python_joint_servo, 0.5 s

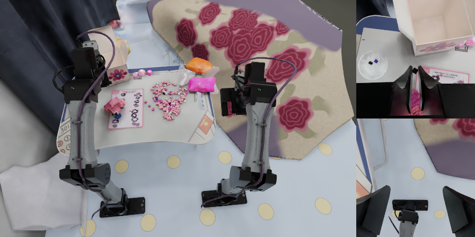R joints -12 86 110 -88 -6 -9, 274 -276 27, 45 1 -89, -2 -100 -2, 87. L joints -3 97 123 -58 -10 -5, 437 237 107, 84 14 -53, 15 -99 -1, 10. Camera -116 -25 702, 49 -3 -87, -9 -100 -2
right.servo_j([-0.209, 1.499, 1.915, -1.529, -0.106, -0.160])
right.gripper.move(0.087)
left.servo_j([-0.046, 1.699, 2.146, -1.009, -0.177, -0.095])
left.gripper.move(0.010)

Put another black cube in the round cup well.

left.servo_j([0.230, 1.787, 2.069, -0.993, -0.008, -0.013])
left.gripper.move(0.005)
